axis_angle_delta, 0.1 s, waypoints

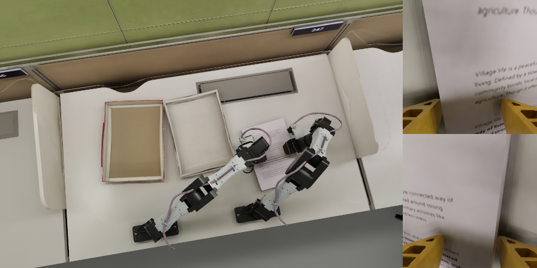R 252 -445 23, -4 38 -93, 9 -92 -38, 48. L 241 -273 23, 4 -35 -94, 11 -93 35, 52. Camera 81 10 1431, 22 -4 -98, -18 -98 0

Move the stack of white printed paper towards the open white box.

right position: 0.1 0.7 -0.3; rotation: 0.99 0.11 0.00 3.7; gripper: 4.3
left position: -0.7 -0.5 0.2; rotation: -0.93 0.02 -0.37 2.7; gripper: 5.1
